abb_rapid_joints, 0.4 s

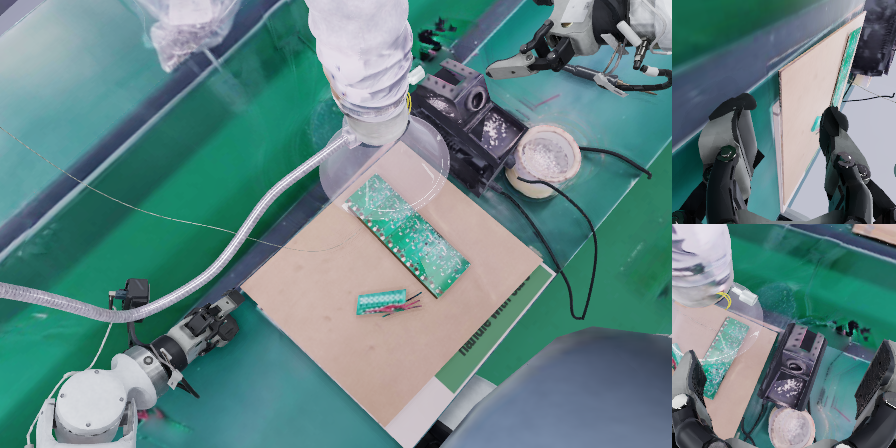R joints -111 -45 149 -120 -11 -27 74, 357 -461 341, 76 28 -59, 36 -93 2, 120. L joints 37 -73 -16 -48 -30 -11 -49, 430 -22 37, -1 -85 -53, 0 -53 85, 47. Camera 212 -17 945, 20 -22 -95, -74 -67 0
T_ROB_R: MoveAbsJ [-110.8,-44.5,149.1,-119.9,-10.8,-27.3,74.1], vmax, fine, tool0;
T_ROB_R: g_MoveTo 120.2;
T_ROB_L: MoveAbsJ [36.6,-73.1,-15.8,-47.8,-30.0,-10.6,-49.5], vmax, fine, tool0;
T_ROB_L: g_MoveTo 46.6;

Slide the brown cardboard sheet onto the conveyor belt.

T_ROB_L: MoveAbsJ [36.7,-74.3,-15.7,-46.1,-29.8,-11.3,-49.5], vmax, fine, tool0;
T_ROB_L: g_MoveTo 22.3;
